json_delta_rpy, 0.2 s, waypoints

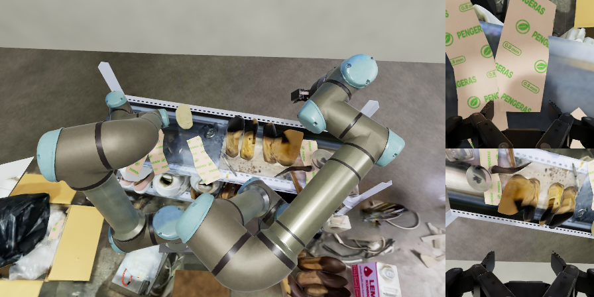R 377 -274 948, 47 0 -88, 0 100 0, 88. L 448 437 560, 0 -2 -100, -1 100 -2, 85. Camera -174 44 1605, 48 -2 -88, -1 -100 2

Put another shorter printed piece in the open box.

{"left": {"position": {"x": 0.0, "y": -0.9, "z": -13.4}, "rotation": {"roll": -0.1, "pitch": 0.1, "yaw": 0.0}}}
